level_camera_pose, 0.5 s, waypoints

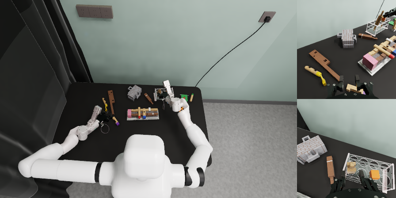R 135 1165 793, -32 56 76, 92 0 39, 32. L -265 1165 600, 48 42 77, 85 0 -53, 28. Camera 1309, 2 85 53, 100 -3 0
R534791448468556576592500539032 L434791400548542577585500447028

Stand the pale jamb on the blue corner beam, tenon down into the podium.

R531796455468556576592500539033
